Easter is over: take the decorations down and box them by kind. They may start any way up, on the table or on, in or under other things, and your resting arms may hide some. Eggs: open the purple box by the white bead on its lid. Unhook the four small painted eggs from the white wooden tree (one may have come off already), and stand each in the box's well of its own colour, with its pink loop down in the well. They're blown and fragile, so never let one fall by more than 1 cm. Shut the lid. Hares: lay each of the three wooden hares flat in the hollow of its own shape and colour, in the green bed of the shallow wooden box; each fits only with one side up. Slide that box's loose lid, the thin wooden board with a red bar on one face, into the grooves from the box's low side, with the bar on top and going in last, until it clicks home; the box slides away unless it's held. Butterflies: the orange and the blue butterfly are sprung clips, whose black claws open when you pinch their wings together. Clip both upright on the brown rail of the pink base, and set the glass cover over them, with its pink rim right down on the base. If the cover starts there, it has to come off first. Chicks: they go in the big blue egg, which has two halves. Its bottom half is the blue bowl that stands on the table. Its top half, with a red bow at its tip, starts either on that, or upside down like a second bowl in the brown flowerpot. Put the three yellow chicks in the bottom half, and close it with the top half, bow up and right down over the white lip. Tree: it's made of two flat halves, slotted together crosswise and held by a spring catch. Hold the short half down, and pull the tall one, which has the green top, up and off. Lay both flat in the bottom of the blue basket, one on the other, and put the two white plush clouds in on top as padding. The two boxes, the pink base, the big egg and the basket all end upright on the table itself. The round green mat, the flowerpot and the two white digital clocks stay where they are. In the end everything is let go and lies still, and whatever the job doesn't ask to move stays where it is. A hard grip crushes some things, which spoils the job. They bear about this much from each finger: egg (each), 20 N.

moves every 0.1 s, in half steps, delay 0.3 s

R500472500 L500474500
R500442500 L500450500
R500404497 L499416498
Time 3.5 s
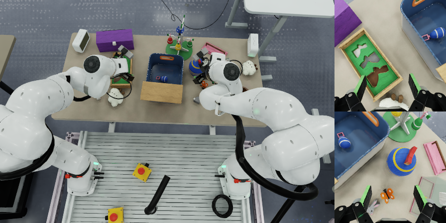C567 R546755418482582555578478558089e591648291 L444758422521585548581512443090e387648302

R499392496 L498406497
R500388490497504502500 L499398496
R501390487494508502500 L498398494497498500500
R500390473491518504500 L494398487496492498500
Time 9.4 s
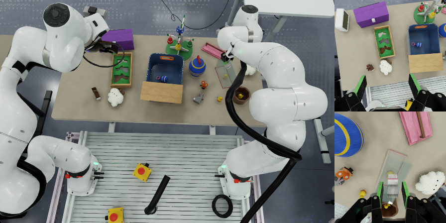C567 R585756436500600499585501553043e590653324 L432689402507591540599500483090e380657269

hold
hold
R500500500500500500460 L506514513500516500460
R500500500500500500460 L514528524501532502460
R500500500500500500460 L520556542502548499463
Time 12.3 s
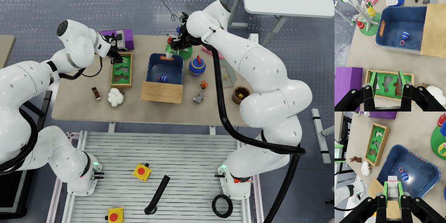C567 R502732435438579503574557535023e581655326 L448732430555579528513525404049e372650307

R387508503497504524490
R394516502497504520490
R397518504497504520490
R423524505498502514490
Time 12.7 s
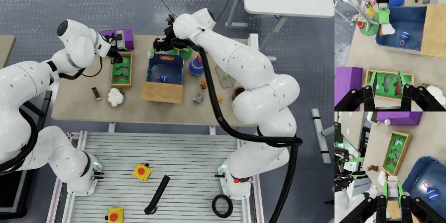C567 R478733436425566503564571530023e576659332 L448732430555579528513525404049e372650307

R443526506498502511490
R475514506
R490502502
hold
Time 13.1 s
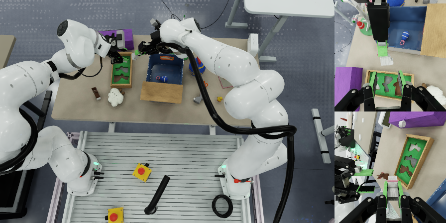C567 R460737436418557503556578527023e571664338 L448732430555579528513525404049e372650307

hold
hold
hold
L509518509503502500500
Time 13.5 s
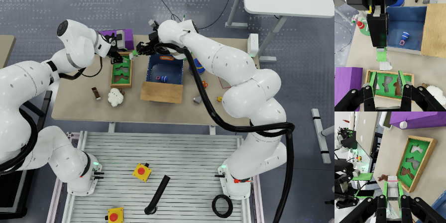C567 R457738436417556504555579527023e570665340 L448732430555579527513525404049e372650307

L520534518506502501500
L525540522
L524532517
L515518511
L511516509
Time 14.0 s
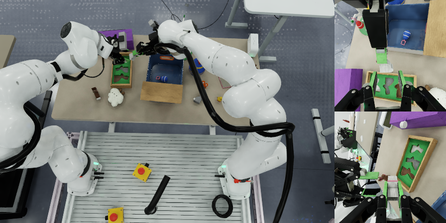C567 R457738436417556504555579527023e570665340 L450737432554579528511527404049e375649310

L508510504
L502504503
hold
hold
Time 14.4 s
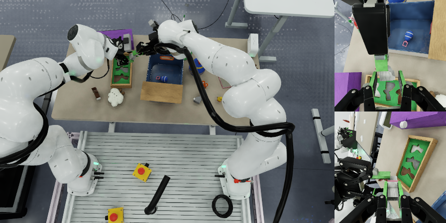C567 R457738436417556504555579527023e570665340 L453741434554579529511527404049e379649314

hold
hold
L502498499500500500460
L502498499500500500460
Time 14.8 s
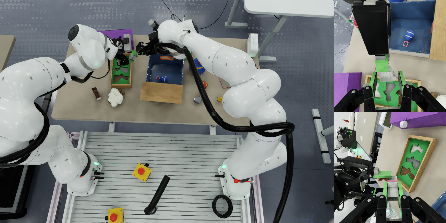C567 R457738436417556504555579527023e570665340 L453741435554579529512527404049e380649314

L500500500500500500460
L497500500500500500465
L497500500500500500467
L497500500500500500467
